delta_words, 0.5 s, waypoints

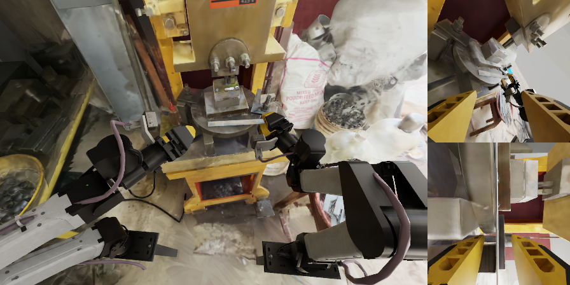R 152 465 402, -50 0 87, 0 -100 0, 41. L -96 378 290, 65 15 75, 55 -76 -33, 71. Camera 1353, -4 82 56, 100 4 0

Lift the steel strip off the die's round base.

R right 1 up 1 away 1 tipaway 0 close 41 L right 0 tipaway 0 close 1
